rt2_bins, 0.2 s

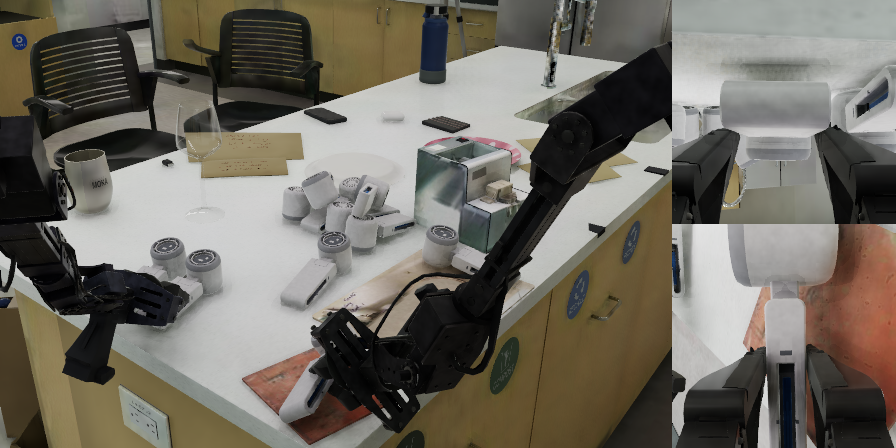R 429 42 39, 75 39 -53, -25 -57 -78, 21. L 653 245 34, 73 -44 -53, 54 84 4, 44. Camera -285 107 577, 90 -10 -42, -11 -99 0

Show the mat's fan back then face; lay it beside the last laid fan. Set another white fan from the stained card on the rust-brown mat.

0 128 128 128 127 128 128 86 128 128 128 128 127 128 19
